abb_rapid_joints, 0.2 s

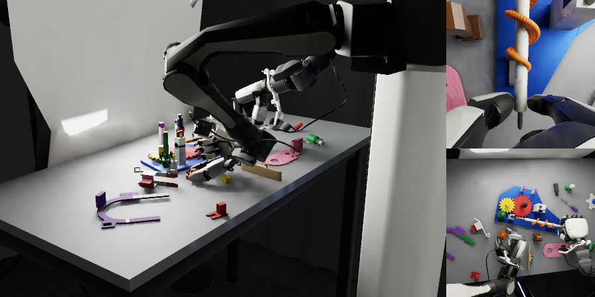R joints -34 -66 45 81 61 -124, 422 -119 68, 11 23 -97, 99 -15 7, 13, tips -14 -90 78, -13 -51 83, -23 -74 14, -41 -74 7, -58 -73 -5. L joints 60 -85 50 133 68 7, 377 153 17, 55 52 -65, 69 -73 0, 44, tips 11 -107 79, 12 -38 80, 18 -72 14, 35 -73 4, 53 -71 -3. Camera -527 1046 492, 64 -71 -31, -74 -67 0
T_ROB_R: MoveAbsJ [-33.6,-65.5,45.0,80.8,60.6,-123.9], vmax, fine, tool0;
T_ROB_R: g_MoveTo 13.4;
T_ROB_R: Set_thumb [-13.8,-90.4,77.7];
T_ROB_R: Set_index [-12.8,-51.4,82.8];
T_ROB_R: Set_middle [-23.1,-74.3,14.5];
T_ROB_R: Set_ring [-40.8,-74.2,7.4];
T_ROB_R: Set_little [-58.0,-72.7,-4.9];
T_ROB_L: MoveAbsJ [60.0,-85.3,49.9,132.9,67.8,7.1], vmax, fine, tool0;
T_ROB_L: g_MoveTo 44.2;
T_ROB_L: Set_thumb [11.1,-106.8,79.5];
T_ROB_L: Set_index [12.2,-37.9,79.6];
T_ROB_L: Set_middle [18.3,-72.4,14.1];
T_ROB_L: Set_ring [35.2,-72.8,4.2];
T_ROB_L: Set_little [52.6,-71.4,-3.1];

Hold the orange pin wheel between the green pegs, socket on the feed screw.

T_ROB_R: g_MoveTo 0.0;
T_ROB_R: Set_thumb [-13.7,-91.3,77.9];
T_ROB_R: Set_index [-12.7,-50.7,83.1];
T_ROB_L: MoveAbsJ [60.3,-85.7,50.8,133.5,67.7,6.7], vmax, fine, tool0;
T_ROB_L: g_MoveTo 51.4;
T_ROB_L: Set_thumb [11.1,-106.6,79.5];
T_ROB_L: Set_index [12.3,-38.4,79.5];
